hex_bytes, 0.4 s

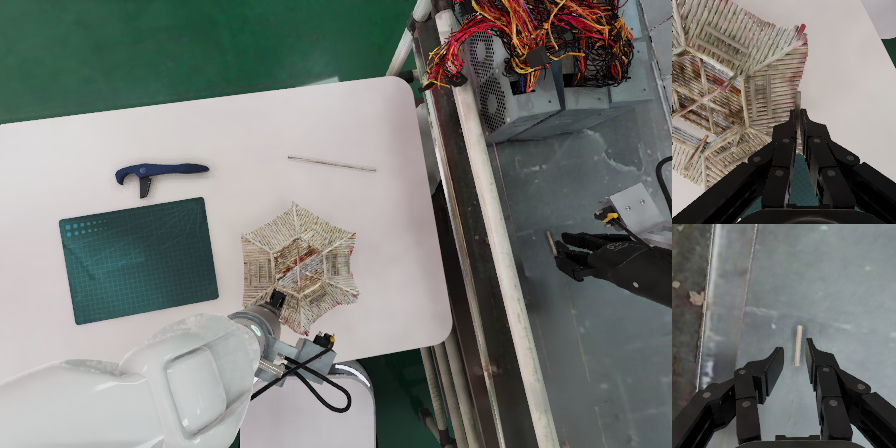R 416 631 17, -10 96 25, 92 -1 40, 19. L -61 706 -112, 5 100 -5, -45 -2 -89, 3. Camera 865, 7 100 7, 100 -7 0

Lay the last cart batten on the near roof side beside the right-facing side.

7D08228967EB81387ECAD80F7D387081D7F67E9FCC
